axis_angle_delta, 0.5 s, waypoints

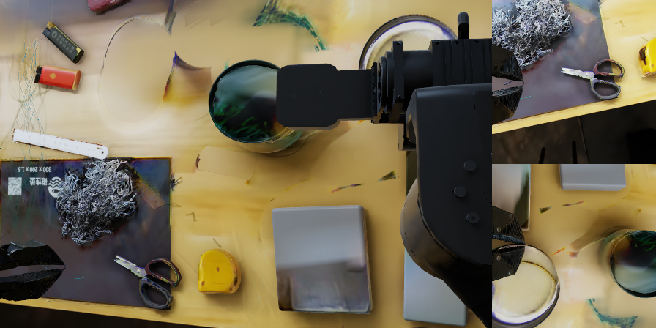R 362 -82 49, 0 29 -96, 100 0 0, 4. L 180 387 59, -2 -14 -99, -98 20 -1, 9. Camera 297 -196 718, 3 42 -91, 1 -91 -42

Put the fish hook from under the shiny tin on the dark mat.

right position: 1.9 0.3 -2.8; rotation: -0.46 0.12 -0.88 0.1; gripper: 2.6
left position: -1.0 1.7 -3.7; rotation: 0.80 0.17 0.58 0.3; gripper: 2.4
